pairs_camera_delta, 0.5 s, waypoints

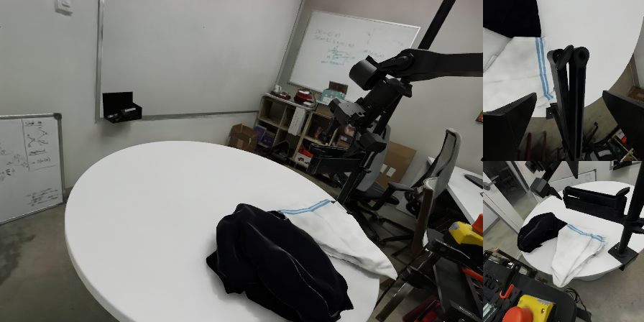R 273 -50 665, -42 67 62, -28 -74 61, 86. Camera 403, 28 -88 -38

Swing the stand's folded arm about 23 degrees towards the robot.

position x=-11 y=+22 z=+17 rotation rx=+0.2 ry=-0.3 rz=+0.0
